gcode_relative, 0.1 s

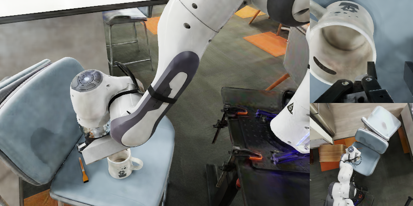R 656 128 132, 6 -11 -99, 84 53 -1, 36. Camera 467 521 750, 3 -74 -68, -100 -9 4

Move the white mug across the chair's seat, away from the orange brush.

G91 G1 X-2.8 Y-0.8 Z1.2 A0.8 B0.4 C-0.1 S36.2
